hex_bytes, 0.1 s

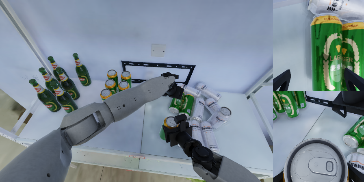R 163 599 266, -28 51 82, 95 1 32, 66. L 229 675 492, 38 90 22, 87 -26 -43, 80. Base. Head 8 52. Camera 767, 0 79 62, 100 0 0

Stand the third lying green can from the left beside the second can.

800800800800800800B7D80A80683E7EB7AC7E9194800800800800800
